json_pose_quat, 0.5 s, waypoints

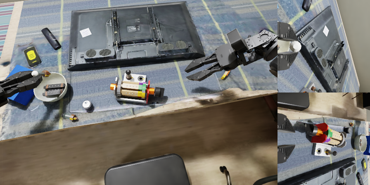R 458 -234 142, 7 71 -70, 100 -9 0, 28. L 532 372 177, 63 -59 -51, -68 -73 0, 24. Camera 184 30 691, 38 -7 -92, -17 -98 0
{"right": {"position": [0.458, -0.234, 0.142], "rotation": [0.262, -0.680, -0.620, -0.289], "gripper": 0.028}, "left": {"position": [0.532, 0.372, 0.177], "rotation": [0.184, 0.807, -0.319, 0.461], "gripper": 0.024}}

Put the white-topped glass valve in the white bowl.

{"right": {"position": [0.458, -0.234, 0.143], "rotation": [0.261, -0.685, -0.617, -0.286], "gripper": 0.029}, "left": {"position": [0.533, 0.391, 0.130], "rotation": [0.184, 0.809, -0.317, 0.460], "gripper": 0.000}}
